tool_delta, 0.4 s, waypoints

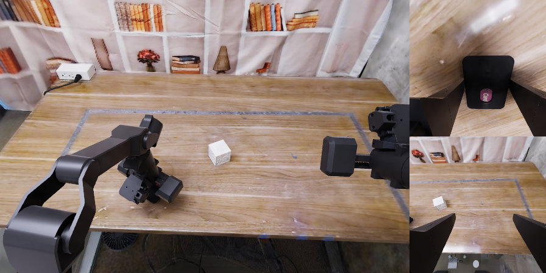R 286 353 293, 1 63 78, 100 2 -3, 86. L -142 631 377, 6 99 10, -85 0 53, 60. Camera 644, 0 73 68, 100 0 0

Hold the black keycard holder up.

R500500500500500500464 L500500488500500500460
